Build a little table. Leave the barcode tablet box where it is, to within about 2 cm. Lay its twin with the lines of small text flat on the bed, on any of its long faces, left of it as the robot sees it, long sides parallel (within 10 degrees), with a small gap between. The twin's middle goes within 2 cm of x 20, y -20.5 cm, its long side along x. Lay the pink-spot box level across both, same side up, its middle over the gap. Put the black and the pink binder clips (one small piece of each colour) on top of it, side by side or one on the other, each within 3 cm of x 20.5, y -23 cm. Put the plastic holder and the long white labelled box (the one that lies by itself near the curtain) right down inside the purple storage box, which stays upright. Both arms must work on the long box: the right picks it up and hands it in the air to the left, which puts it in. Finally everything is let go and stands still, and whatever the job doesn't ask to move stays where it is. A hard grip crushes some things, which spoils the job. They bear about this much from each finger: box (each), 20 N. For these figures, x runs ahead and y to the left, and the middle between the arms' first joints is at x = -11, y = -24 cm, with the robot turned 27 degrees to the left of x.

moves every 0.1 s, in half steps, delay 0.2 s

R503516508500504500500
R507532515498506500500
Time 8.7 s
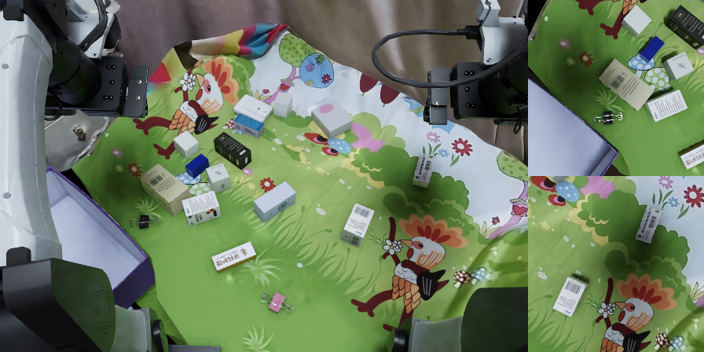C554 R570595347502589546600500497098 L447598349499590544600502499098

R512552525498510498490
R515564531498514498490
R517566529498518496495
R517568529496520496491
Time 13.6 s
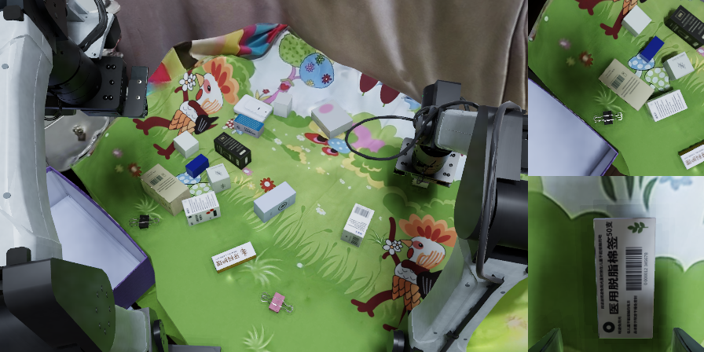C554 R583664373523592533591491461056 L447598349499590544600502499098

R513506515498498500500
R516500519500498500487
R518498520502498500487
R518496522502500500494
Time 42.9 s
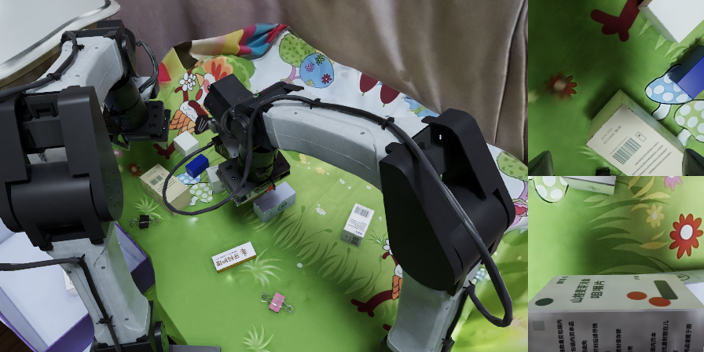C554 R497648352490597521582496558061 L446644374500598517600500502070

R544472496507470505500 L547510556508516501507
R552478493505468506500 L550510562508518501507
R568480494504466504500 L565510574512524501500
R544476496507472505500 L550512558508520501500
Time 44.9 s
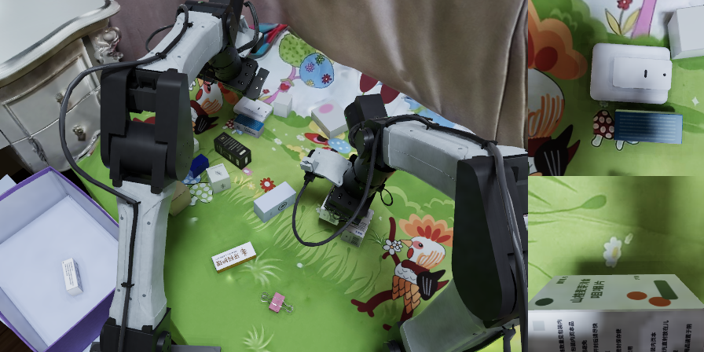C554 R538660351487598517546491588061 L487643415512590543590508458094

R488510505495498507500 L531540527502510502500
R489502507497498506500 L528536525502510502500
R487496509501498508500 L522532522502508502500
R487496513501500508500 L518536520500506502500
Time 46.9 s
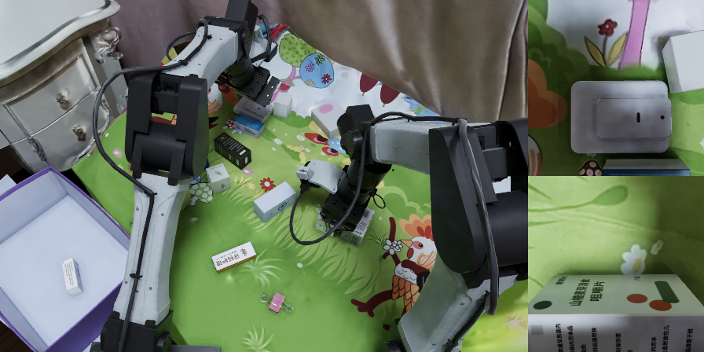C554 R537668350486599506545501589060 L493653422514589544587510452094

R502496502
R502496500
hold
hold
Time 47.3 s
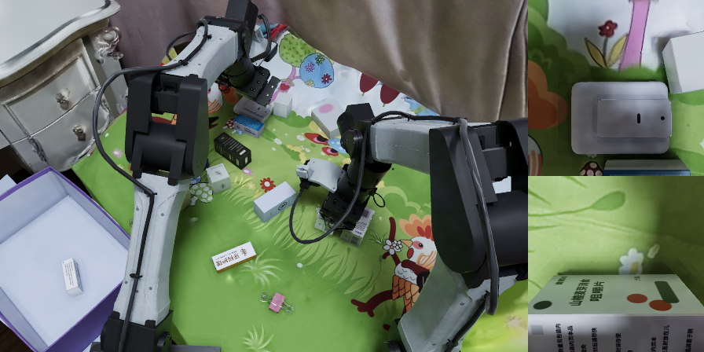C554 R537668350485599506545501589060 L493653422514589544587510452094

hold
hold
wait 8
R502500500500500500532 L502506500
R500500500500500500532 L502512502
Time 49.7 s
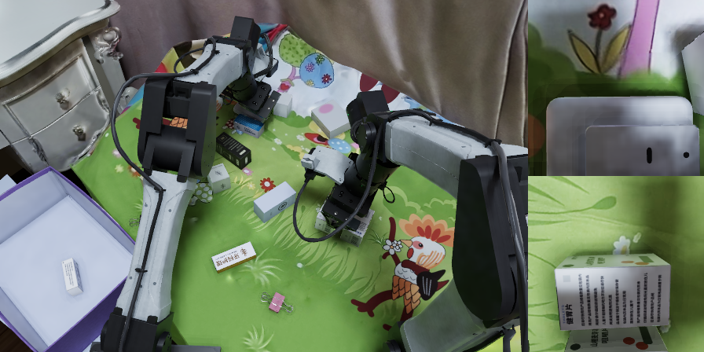C554 R538657350485598515546494588092 L494667425513590542587510451094

R500478504 L502522504
R500482504 L502520504496500500500
R500482504 L503518506
R500482504 L502520502
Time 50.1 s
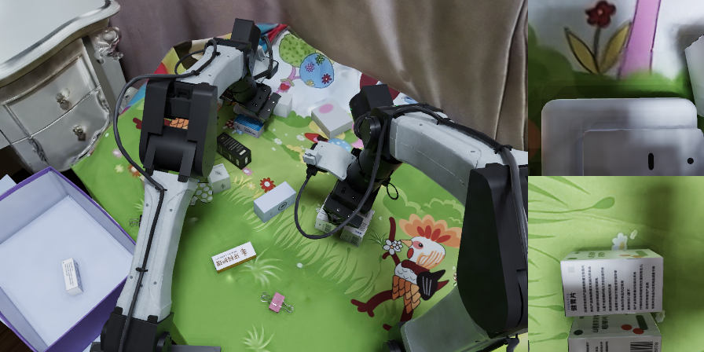C554 R538653349484597516546493588092 L494668426513590541587509451094

R501488506 L502520500
R501494506 L502520498
R500498504 L502518498
L502518498
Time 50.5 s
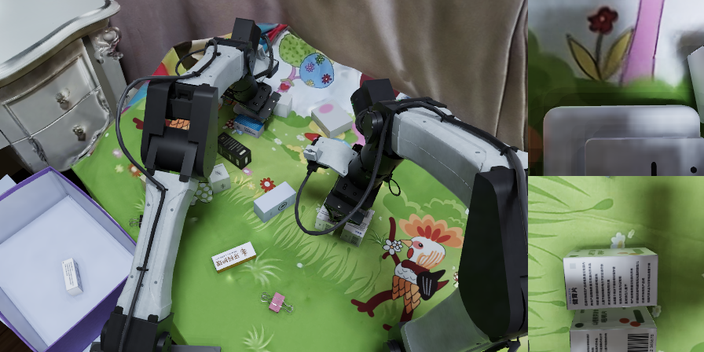C554 R538651350484597516546493588092 L494668427513590541587510451094

L502518498
L502516496
L502510498
hold
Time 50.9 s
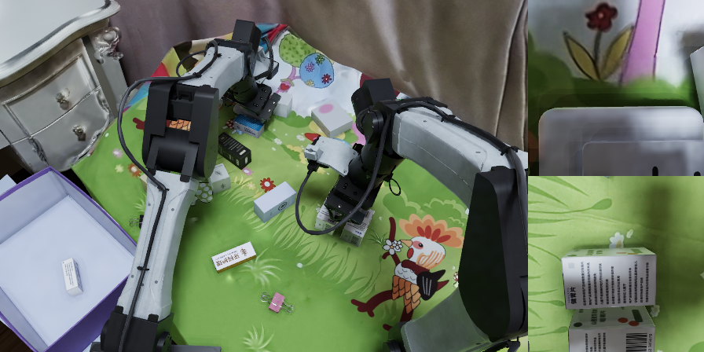C554 R538651350484597517546492588092 L494671426513591540587509451094

hold
hold
hold
hold
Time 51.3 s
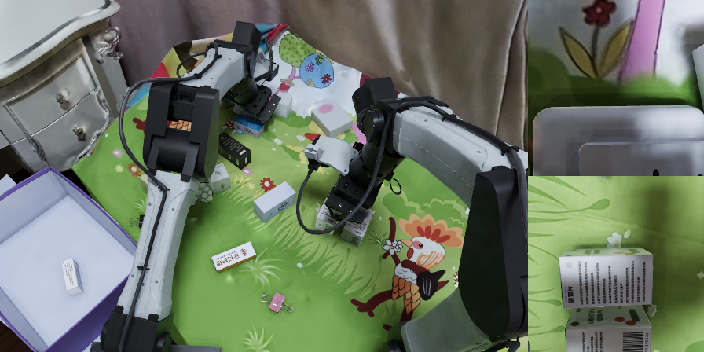C554 R539651350484597517546492589092 L494671426513591540587509451094

L502500498500500500495
L502500498500500500495
L502500498500500500490
L500500498500500500490
L500500498500500500490
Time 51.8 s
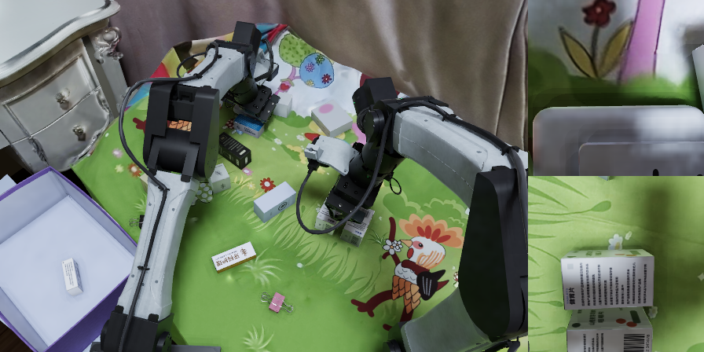C554 R538651350484597517545492589092 L494671426513591540587509451086

L500500498500500500490
L498500498500500500490
L498500498500500500495
L500500498500500500495
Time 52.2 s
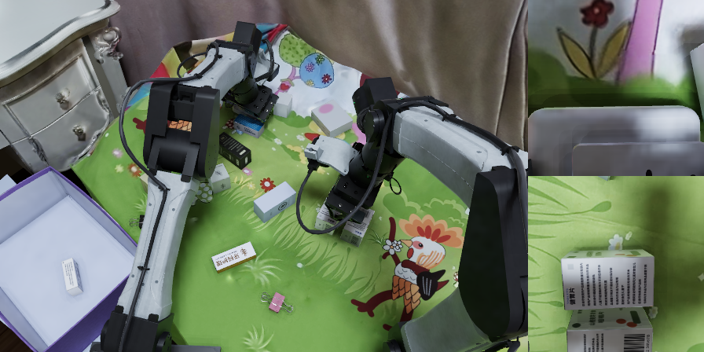C554 R538651350484597517545492589092 L494671426513591540587509451080

L500500498500500500495
L498502498500500500505
hold
hold
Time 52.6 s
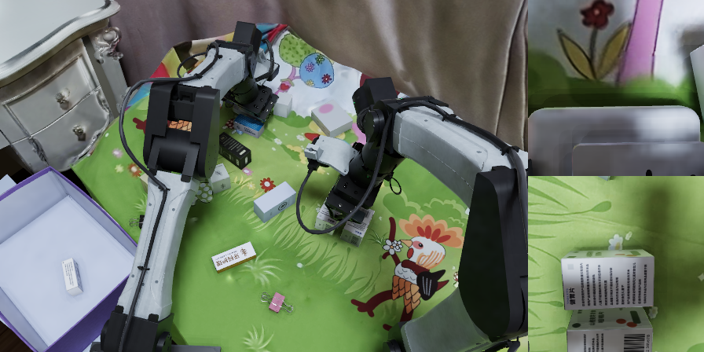C554 R538651350484597517545492589092 L494671427513591540587509451080

hold
hold
L498494498
L498488498
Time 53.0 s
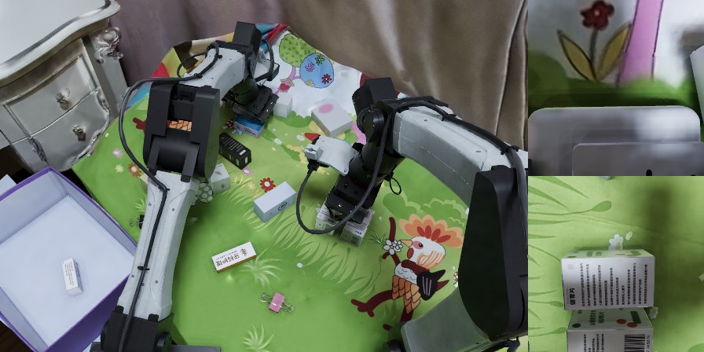C554 R538651350484597516545493589092 L494671427513590541587509451080

L500470498504498500500
L498452498506498499500
L498424498510500499500
L498394504516500497500
L501394508516500497500
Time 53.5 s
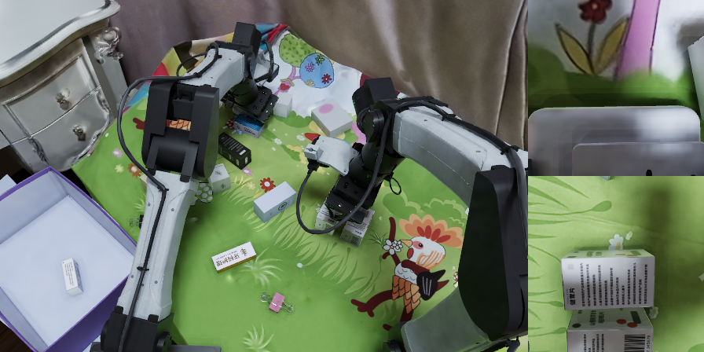C554 R538651350484597516545493589092 L494671425513591540587509451080

L490382503518496496500
L477384492518494496500
L473394490516494497500
L456406484514490497500
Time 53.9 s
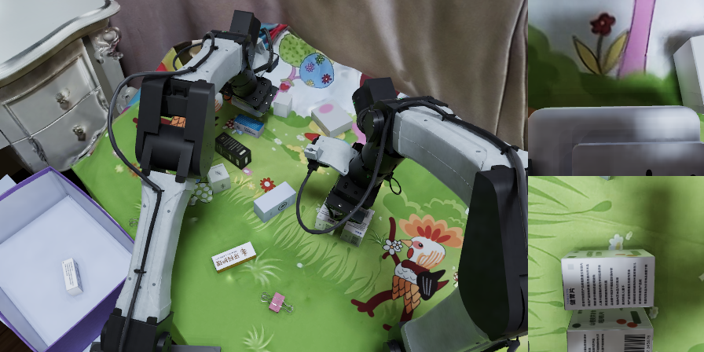C554 R538651350484597516545493589092 L494661423514590542587510451080

L435426474512484497500
L418442465508480497500
L412446462508478497500
L416448464510478497500
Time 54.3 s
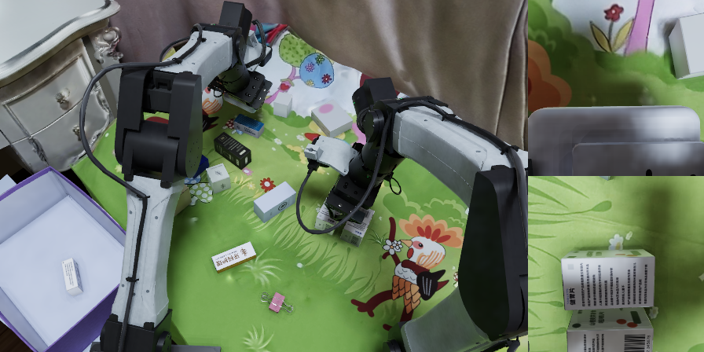C554 R538651350484597516545493589092 L487654417513589544589510456080

L418448461510478497500
L440452477510484499500
L438454478510484499500
L433458472510482499500
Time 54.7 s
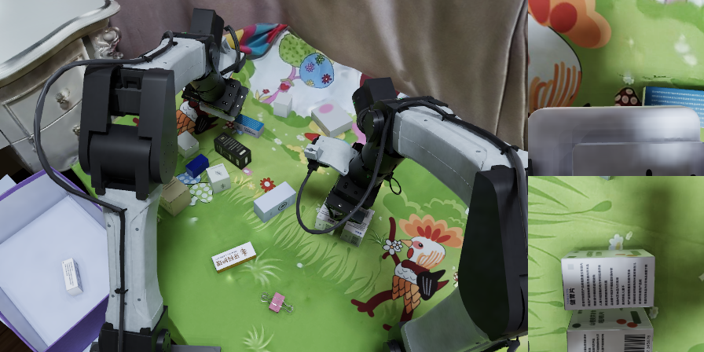C554 R538651350484597516545493589092 L477652410510589545593509463080

L420458461508480499500
L436454478510484499500
L438454478510484499500
L435460472510484499500
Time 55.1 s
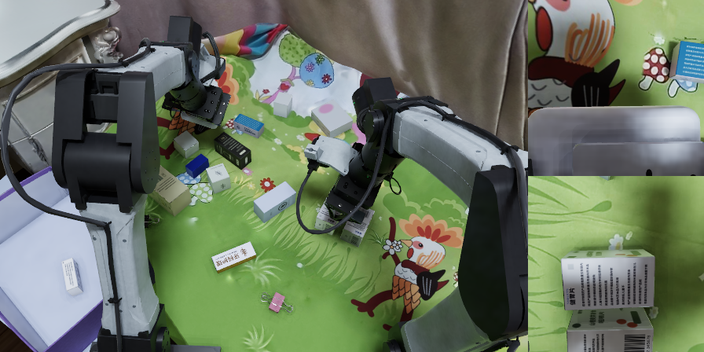C554 R538651350484597516545493589092 L467651403506589546595508470080

L424464461508482499500
L439462475510484499500
L441462475510486499500
L439466471508486499500
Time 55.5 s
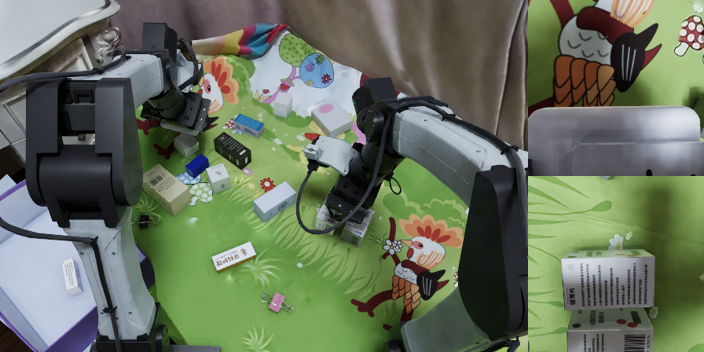C554 R538651350484597516545493589092 L457650396503589546597508478080

L424468461508482499500
L441466475510486499500
L443468475510488499500
L441470469508488499500
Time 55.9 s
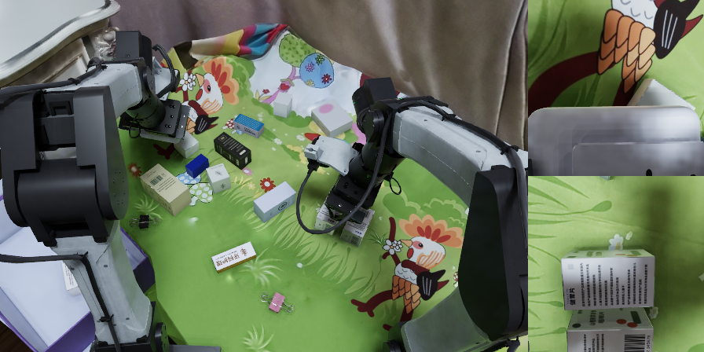C554 R538651350484597516545493589092 L447650389498589546599508488080

L426472459506486499500
L443470473508490501500
R501498506 L445472473508492501500
R499496514500504500500 L443478467508492501500
